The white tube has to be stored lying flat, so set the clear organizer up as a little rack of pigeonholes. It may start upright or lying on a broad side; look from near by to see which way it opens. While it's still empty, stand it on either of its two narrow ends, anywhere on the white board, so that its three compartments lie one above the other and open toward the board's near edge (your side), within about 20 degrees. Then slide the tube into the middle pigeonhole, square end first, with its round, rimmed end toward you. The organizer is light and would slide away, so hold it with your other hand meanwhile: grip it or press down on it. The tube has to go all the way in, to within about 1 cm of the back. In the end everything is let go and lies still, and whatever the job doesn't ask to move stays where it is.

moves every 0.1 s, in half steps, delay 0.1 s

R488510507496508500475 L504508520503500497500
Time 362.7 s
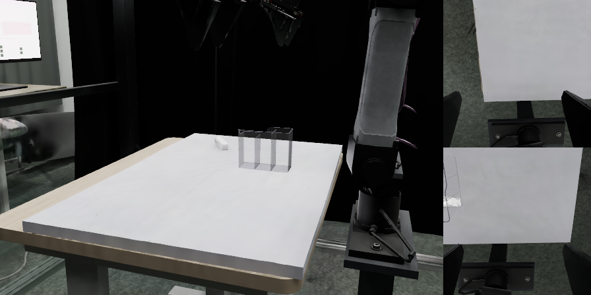C514 R541504556459590516533498594082 L492503428458589518536498593087

R476522514492514497475 L507516543503502492500
R451544529484528494485 L515534583507502486500
R432558539480540493500 L518546612508500482500
R423566545477550492500 L520556626508494477500
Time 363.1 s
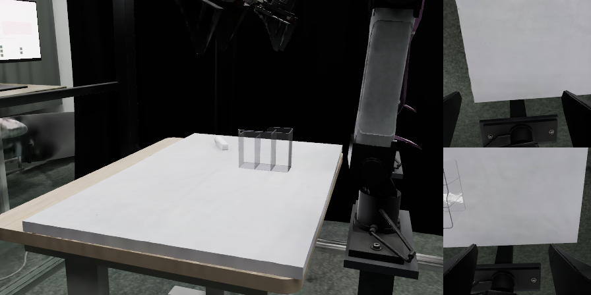C514 R533513559467594512544505590062 L495508442466591524542492591087

R422564548478554494500 L522558630505490476500
R421556550483556496500 L527558627503488477500
R419552551486558497500 L529558627502486478500
R421556550488558496500 L534558624500486478500
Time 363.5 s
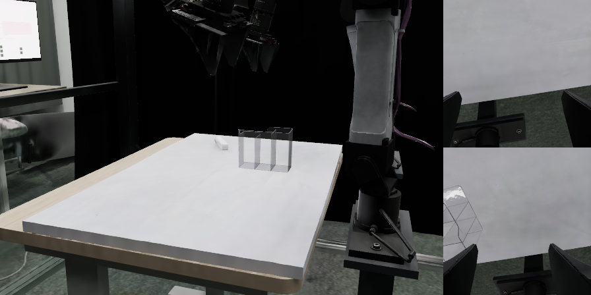C514 R522527566478597507566510574062 L501517464478594525542486590087

R420560553488558498500 L535558626498486479500
R422564552490558496500 L540556626497486482500
R424566551491558495500 L538552627496486486500
R426570550493558494500 L539544629498486490500
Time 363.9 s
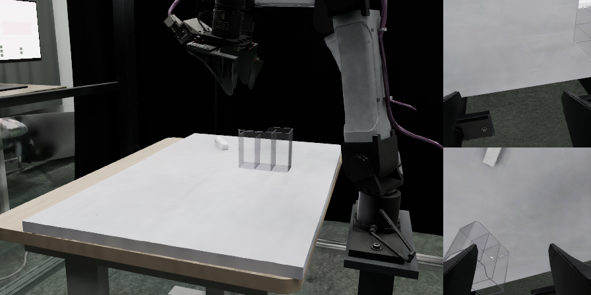C514 R510540573486599505584510553062 L510529485490598520540486591087

R430574546492558492500 L541542630497488493500
R440574542494556490500 L547546628495488493500
R445574540494552490500 L550550624495488493500
R470556521495538489500 L550546609493488494500
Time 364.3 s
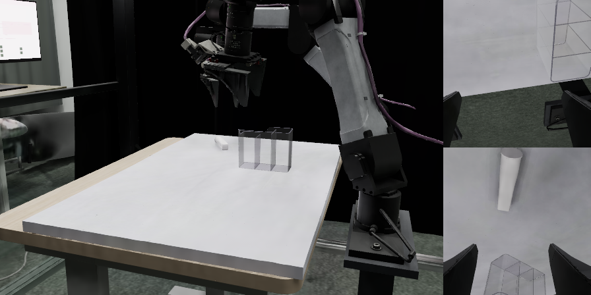C514 R501555579496600500595504531062 L519538505496599516538487591087

R490540506498524490500 L546542596491488495500
R503516497499514492500 L533530573495488498500
R506506498502508495500 L521522556498490501500
R506506500502506495500 L507508532499492503500
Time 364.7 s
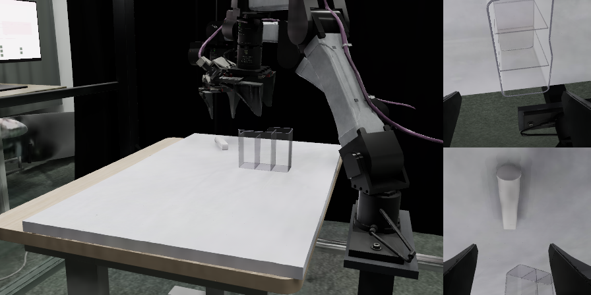C514 R501559578500600498597500524062 L525544516499599512536489593087

R506504500 L499500518502492504500
R500494504 L496498510502494504500
R499494503 L496498506
R498494505 L496498506
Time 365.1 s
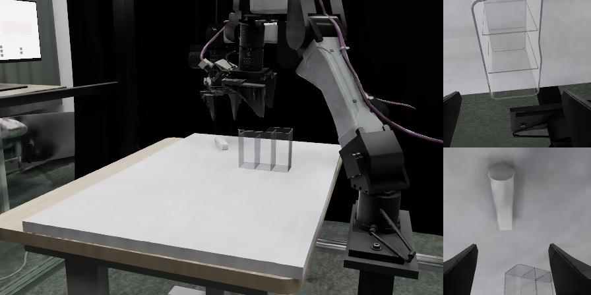C514 R502560578502600497597498523062 L526544517499599512534489593087

R498494505 L496498506
R497494503 L496500506
R498494501 L499504503
R498494501 L501504502
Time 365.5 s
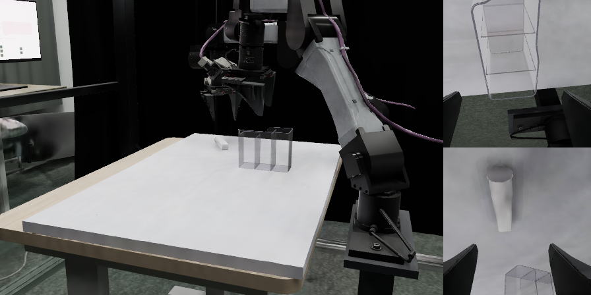C514 R503560578503600498598497522062 L525544518497599512533489594087

R498494501
R497494499
R497494499
R497494499
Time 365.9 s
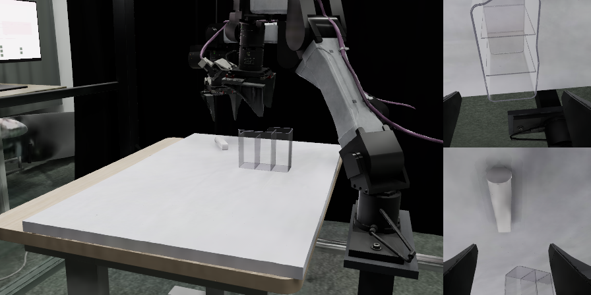C514 R503560578503600499598497522062 L525544518497599512533490594087

R497494499
R497494499
R497494499
R497494499
R497494499
R497494499
R498494501
R498496501
R498496501
R498496501
R498496501
R498496501
R500496500
R500496500
R497506497 L500514500497500499500
R496520495 L499528503496500500500
R495544487 L501558502490500498500
R500564478496500495500 L501582502485500495500
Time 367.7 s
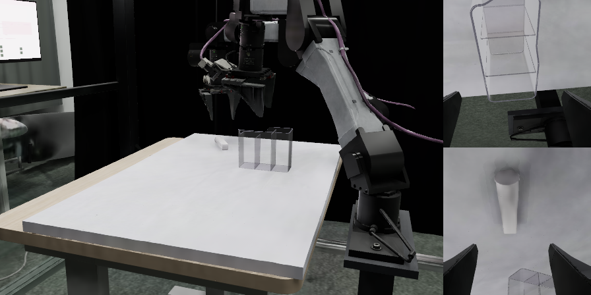C514 R500561579499600501597500522062 L525545519497599512533489594087

R506556478495500493500 L503576497485498495500
R509554479494500492500 L502574495485498495500
R505546485496502495500 L500562496488498496500
R503544486 L500558496488498496500
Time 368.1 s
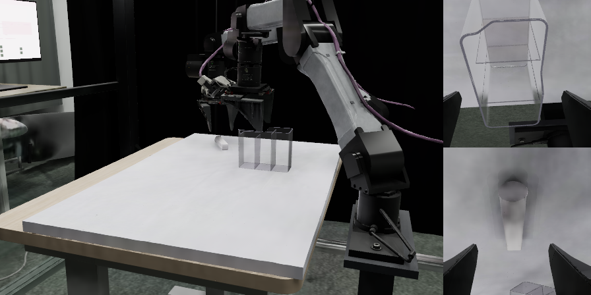C514 R499570576500600500597500523062 L525556520500600506533495594087

R507542486496502495490 L501558493488498496500
R509538485496502495490 L502552495488498496500
R508534488496500495494 L501544493490498498500
R509530490 L502536495491498499500
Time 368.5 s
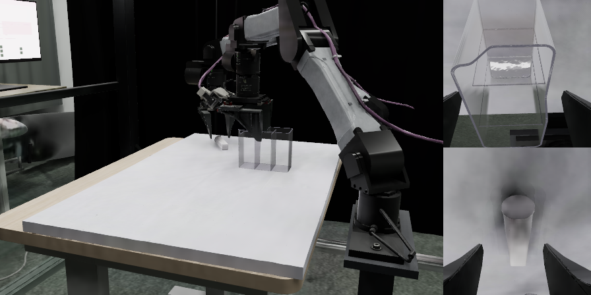C514 R499574575501600500597499522052 L525562519502600501533498594087

R508528492 L502528495494498500500
R511534491 L502528495
R513538490496500495500 L500530496
R513536490496500495500 L501530493493498499500
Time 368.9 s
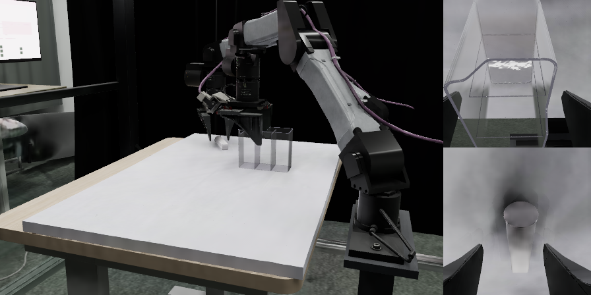C514 R499577575500600500597500522052 L525564520501600501533499594087

R513530490496500495500 L501528493495498498500
R511520491496500495500 L501524493
R511516491496500495500 L501520493
R510514492496500495500 L503518492
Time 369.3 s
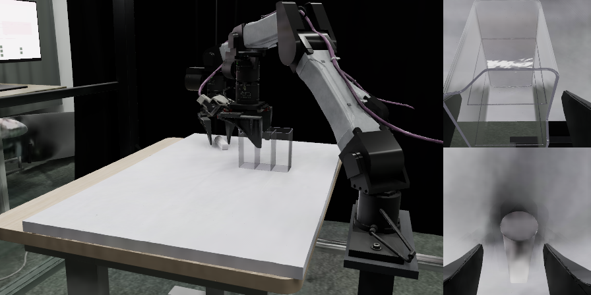C514 R499578575500600500597500522052 L525565520501600500533500594087

R510514492496500495500 L503518492
R510514492 L501512493
R510514492 L500506496
R508514492
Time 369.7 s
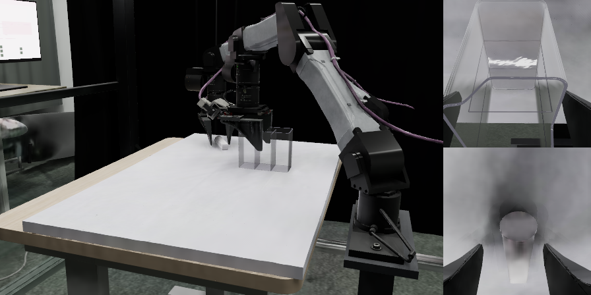C514 R500579575501600500597499522052 L526567519502600498532501595087

R504510494
R503508497
R503506497
R501506497
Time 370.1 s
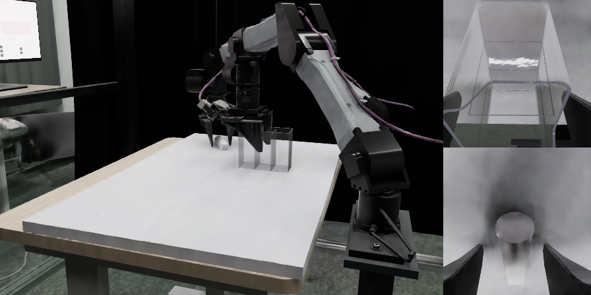C514 R500579575502600499597498523052 L526567518502600498532501595087

R499504498
R500504500
R500504500
R500504500
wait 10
R500504500500500500460 L499498503500500500460
R500504500500500500460 L499498503500500500460
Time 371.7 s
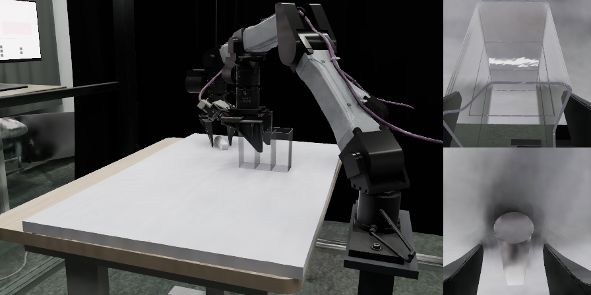C514 R500579574502600499597498523035 L526567518502600498532501595071

R500502500500500500465 L499498503500500500460
R500502500500500500478 L499498503500500500460
R500502500500500500478 L499498503501500502460
R500502500500500500478 L499498503501500502460
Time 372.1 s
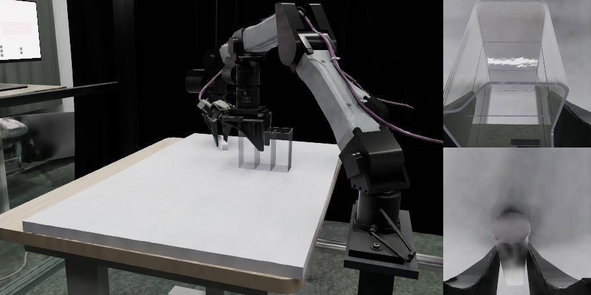C514 R500579574502600499597498523022 L526567518502600498532501595062

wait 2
L499486498
L501474493
R500490500 L487456495510508513490
R500478500 L471438499520514526490
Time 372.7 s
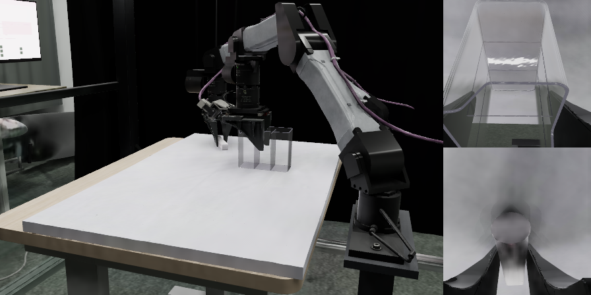C514 R500579574502600499597498523022 L524566518499600499533501594062

R504474498500522500490 L446424505530522546490
R503472501501542502490 L428422508536528561490
R508474499501566502490 L418436502532528571490
R514472498501582502490 L419454488523524575490
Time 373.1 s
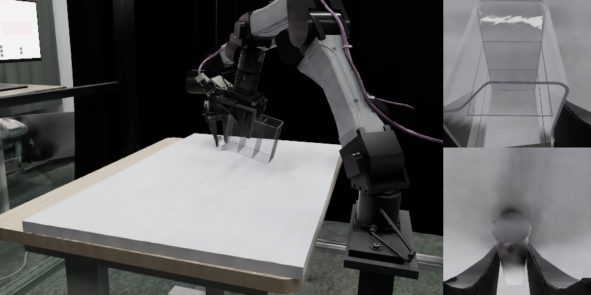C514 R501579573504600498600496504022 L513555524469591527543489589062

R517472499503592503490 L419470477515518578490
R519470503503596503490 L419478473512512582490
R520470507503600503490 L422482463509502583490
R517470510503600503490 L424484454507494584490
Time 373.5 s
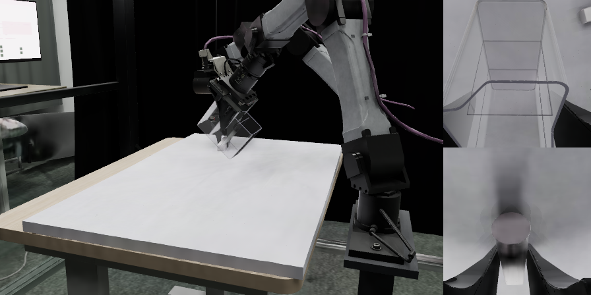C514 R504579571504600497594495465022 L500553526440567543551491586062

R518472512505600502490 L426494442505482580490
R520472511505600502490 L428502430504472578490
R519476514505586502490 L434516415501460571490
R517482515505574502490 L437534405499452565490
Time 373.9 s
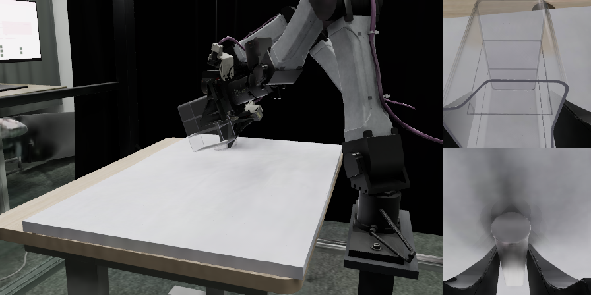C514 R506579571504600496568494427022 L488547523413523543543492590062

R511488517506550504490 L452570405489452546490
R512494512505530502490 L467592410479456528490
R513498510504516500490 L481578434475470513490
R515500509504510498490 L490558454478482505490
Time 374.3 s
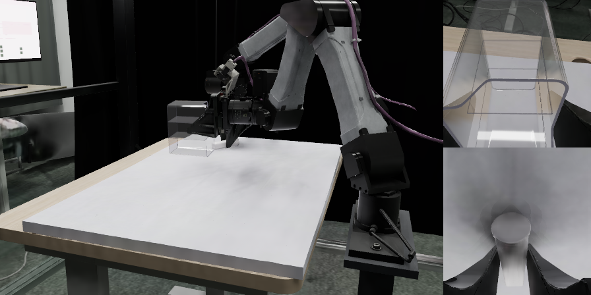C514 R506579572502600497553497415022 L482555514403501523523496597062

R515498509504506498490 L496540469484492502490
R516500508 L497532477487496501490
R516500508 L499530481488498498490
R516498508 L499526481488500498490
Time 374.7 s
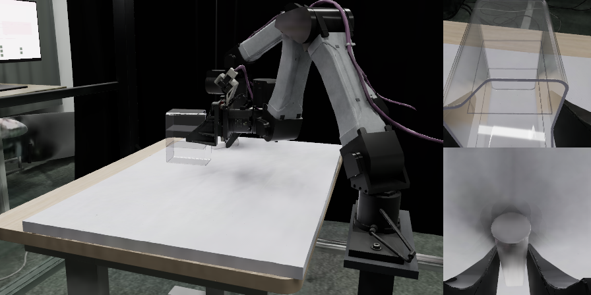C514 R506579572501600498553497415022 L481557512402501521521498598062

R516498508 L499524483491500499490
R516498508 L499524483491500499490
R516500508 L499522483491500499490
R516498508 L499524483488500498490
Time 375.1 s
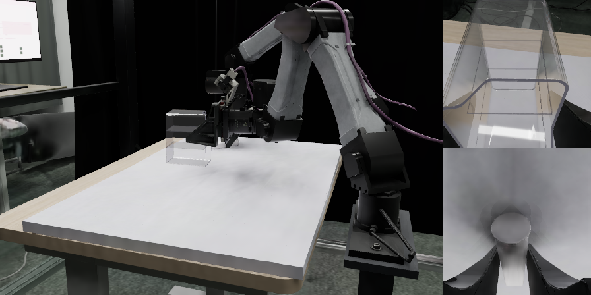C514 R506579572501600498553497415022 L482558512402501521521498598062

R516500508 L499520487491500499490
R516500508 L500510494
R516498508 L500504500
R516498506
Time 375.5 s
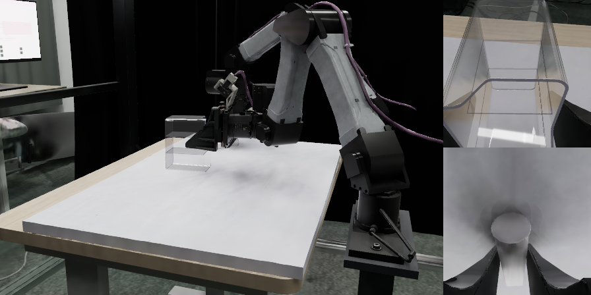C514 R506579572501600498553497415022 L481560510402502520520502598062

R516498508
R516500508
R516496508503504497526 L501500502500500500526
R516492508503504497526 L500500500500500500526
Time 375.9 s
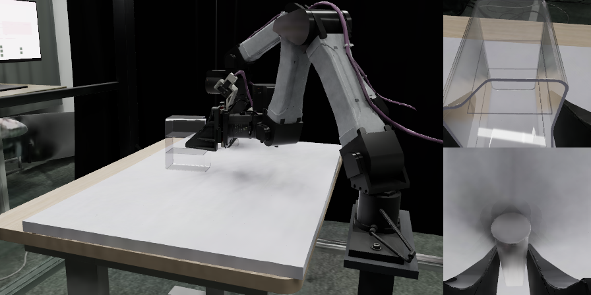C514 R506579572501600497553497415025 L481560510402502520520502598063

R515466509503504497521 L500500500500500500523
R515442509504502498500
R511426511499482507512 L506490500
R500414515498462520512 L510478498
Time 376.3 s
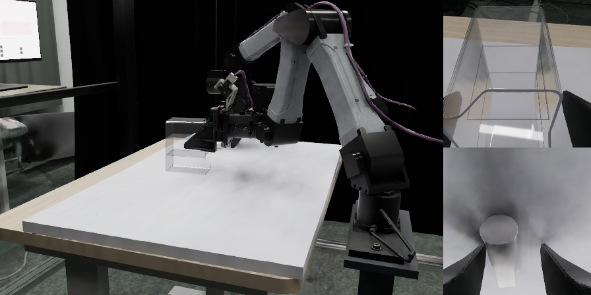C514 R508578571505600494553492415051 L481560510402502520520502598086

R497416514493436535508 L520458496
R500424504489416546500 L529436497
R501430497490402554500 L527410497507500501500
R500434496493394561500 L528402499508500503500
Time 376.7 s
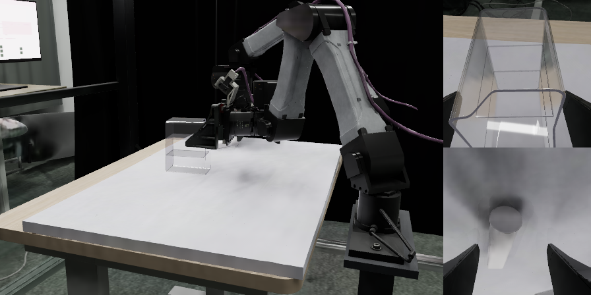C514 R510573572495599485577494436059 L483555509402504520521505598086

R501436493498392568500 L523402497507500501500
R503438492503392570500 L520404496
R508444492509394574500 L513402499503500501500
R510448494514398576500 L508398503503504503500
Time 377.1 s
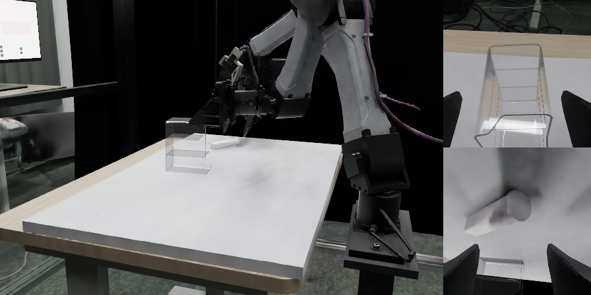C514 R510569572475593473596520479059 L485544508402505521521508597086

R513452495520400580500 L495406515489518500500
R515452494524404583500 L483418522476532499500
R512448497532408586500 L476428530467546494500
R511444500535412589500 L472434531462554492500
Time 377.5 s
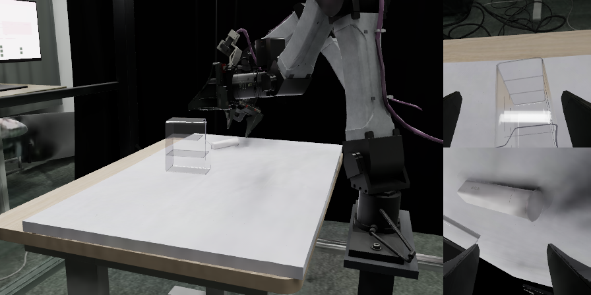C514 R513569572458582463582552522059 L483538507405515528531523592086

R510442502543418593500 L476436536463562489460
R508446503546422596500 L481434538468568490460
R506446504551426596500 L485436537472572486460
R505448507555430596500 L490438532475576482460
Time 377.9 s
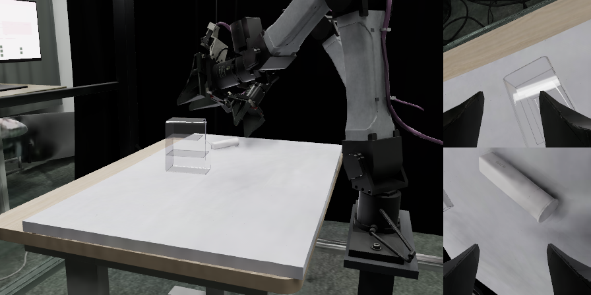C514 R515567573440566456535572560059 L476537508422541547562540568030

R503448507560436598500 L495442530483578479460
R503446507563442599500 L499444529490580476480
R501442508568446600500 L504454526497582471500
R499440509570450601500 L508472525502584469500
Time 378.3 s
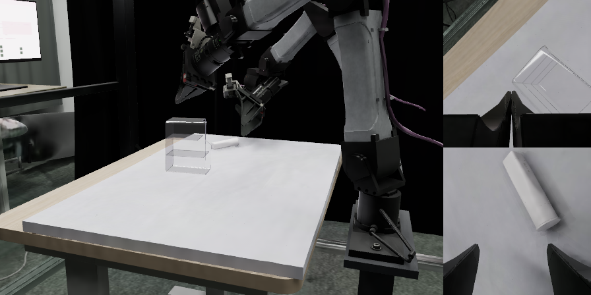C514 R516566574428551453492560579059 L473533506446558561584534542000

R498444510571456598500 L515494520509584464500
R495448509570462594500 L521502515518584460500
R489468505558472576500 L523498514528574464500
R484484502545478557500 L524490516537566469500
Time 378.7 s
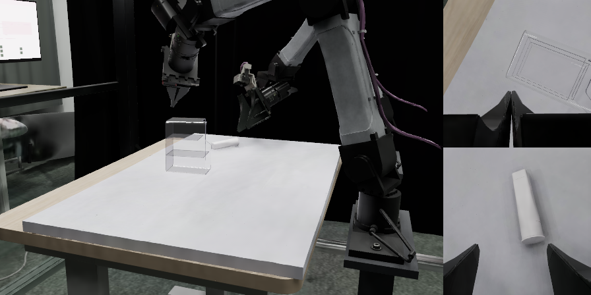C514 R515566576419534452458522588059 L471538503484566574599511512000

R487488499529486538500 L527482517536552476500
R488494498517490525500 L525478518534542482500
R495496493507494517500 L523472519526530489500
R498496490502496510500 L518470516517520495500
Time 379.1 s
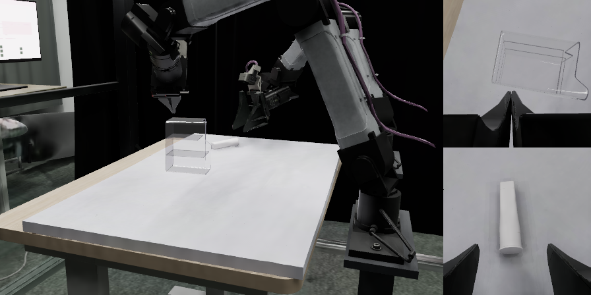C514 R513566578417529453451503587059 L473540503508556582600498492000

R502494488499496507500 L513472516513512499500
R502492488498496505500 L508474514511508500500
R502492488498496505500 L506480510508506499500
R501490491499498507500 L506480510506506500500
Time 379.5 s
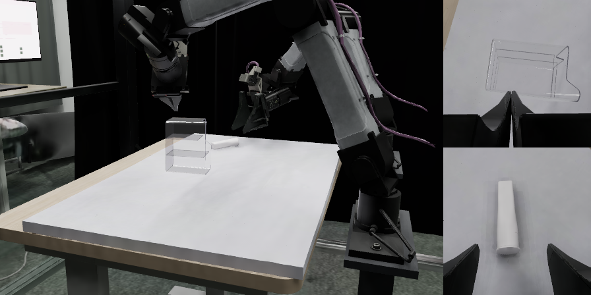C514 R513566578417528452451501587059 L474538504510553584599498489000

R501492491 L504482509506504500500
R502494490 L504490505
R499492498 L505498502
R498492501
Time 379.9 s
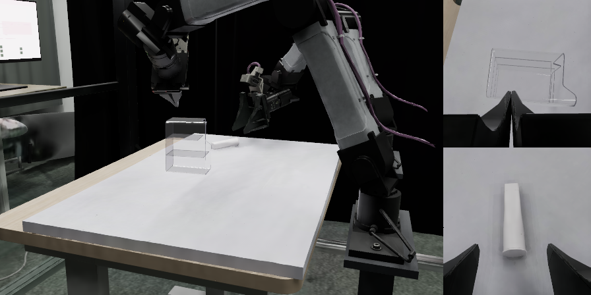C514 R514566576417526451450503587059 L475536505512551585599498488000

R499492503
R499494503
R498494501
R500494500
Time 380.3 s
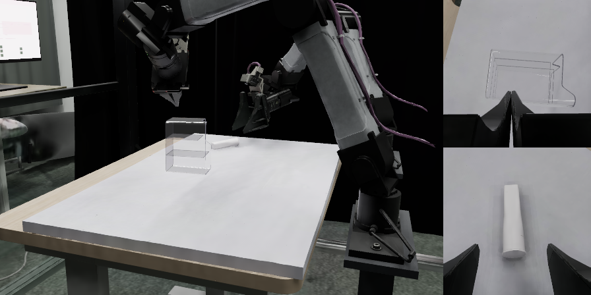C514 R513566577417526451450502587059 L475536505512551585599498488000

R500494500
R500494500
R499492503
R498494501
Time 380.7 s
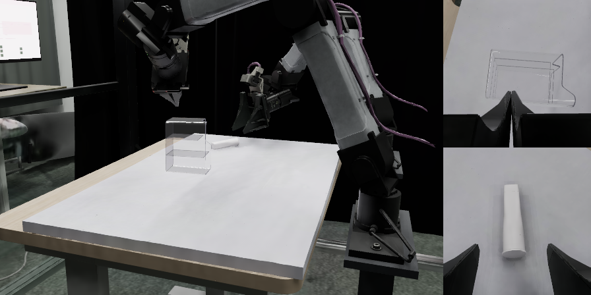C514 R513566577417526451450502587059 L475536505512551585599498488000

R499496503
R500498500
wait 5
R497510497500498500500 L500508506
R494518496499496498500 L500516515
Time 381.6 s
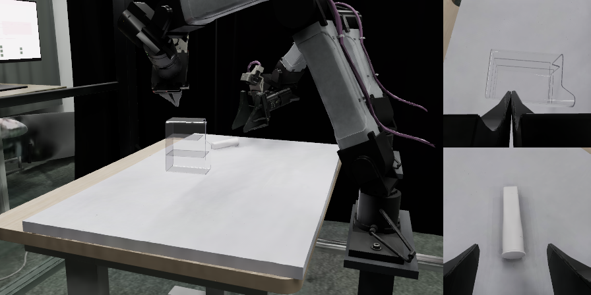C514 R513565577416526452450502587059 L474536505511551585599498488000

R488534492500494500500 L502530525
R484544492500492500500 L509544531
R486550493499492498500 L512552530493500494500
R488550496499494498492 L510554520493498494500
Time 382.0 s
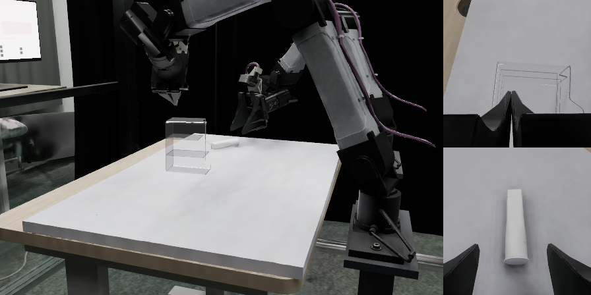C514 R512569574419526448447502585058 L474538510511549586599500487000

R486542504500496500492 L505550511494498496500
R488536507502498499495 L503546507493498494500
R490532508 L502540506494498496500
R492530508 L503538503494498496500
